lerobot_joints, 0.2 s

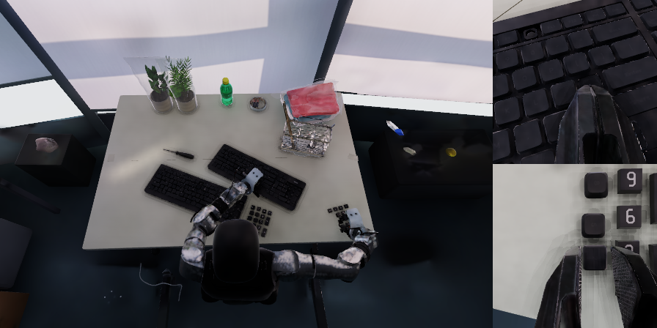R joints 8 -85 28 39 66 3 50, 179 -431 18, 51 13 -85, 24 -97 0, 20. L joints -59 5 -46 43 -37 31 -6, 390 -93 22, 55 -60 -58, -74 -67 -1, 0. Camera -108 -10 1129, 46 -2 -89, -2 -100 1
{"right_j1.pos": 7.8, "right_j2.pos": -85.1, "right_j3.pos": 27.5, "right_j4.pos": 39.0, "right_j5.pos": 65.9, "right_j6.pos": 3.5, "right_j7.pos": 49.8, "right_grip.pos": 25, "left_j1.pos": -59.0, "left_j2.pos": 4.7, "left_j3.pos": -46.4, "left_j4.pos": 42.8, "left_j5.pos": -36.8, "left_j6.pos": 30.6, "left_j7.pos": -5.6, "left_grip.pos": 0}

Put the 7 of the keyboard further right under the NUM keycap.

{"right_j1.pos": 11.0, "right_j2.pos": -88.9, "right_j3.pos": 25.8, "right_j4.pos": 34.7, "right_j5.pos": 69.6, "right_j6.pos": 4.6, "right_j7.pos": 48.6, "right_grip.pos": 24, "left_j1.pos": -57.6, "left_j2.pos": 5.1, "left_j3.pos": -47.2, "left_j4.pos": 43.6, "left_j5.pos": -37.3, "left_j6.pos": 33.7, "left_j7.pos": -5.5, "left_grip.pos": 0}
